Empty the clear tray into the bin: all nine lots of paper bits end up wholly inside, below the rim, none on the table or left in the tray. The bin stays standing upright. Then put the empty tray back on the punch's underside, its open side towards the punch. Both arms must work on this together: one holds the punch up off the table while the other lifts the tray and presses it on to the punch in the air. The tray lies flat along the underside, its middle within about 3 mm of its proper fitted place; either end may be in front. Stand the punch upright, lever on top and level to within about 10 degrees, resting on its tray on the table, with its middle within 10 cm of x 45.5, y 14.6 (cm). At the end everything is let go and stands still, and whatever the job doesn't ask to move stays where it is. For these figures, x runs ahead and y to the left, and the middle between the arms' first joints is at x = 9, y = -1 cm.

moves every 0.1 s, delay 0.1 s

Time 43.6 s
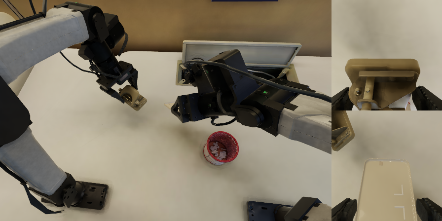C565 R504610304442575531580544541054 L461615321525594477563502577051

R477515523529489498490
R477517521530489499490
R477516520531489499490
R479513518532489500490
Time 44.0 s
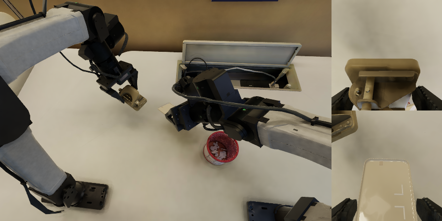C565 R499618305439570537573532560054 L461615321525594477563502577051

R479509517532490501490
R479505515531491502490
R478503514530492502490
R472498515526495503490
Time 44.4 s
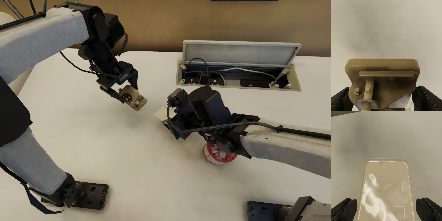C565 R495627305435563542564515575054 L461615321525594477563502577051

R470495516522497503490
R474491516517500504490
R477487518513502504490
R478484520511503505490
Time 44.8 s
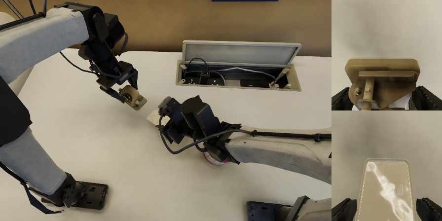C565 R488631304433559545558504581054 L461615321525594477563502577051

R479485519510504505490
R482489516508504504490
R484492514506504503490
R487491514506504503490
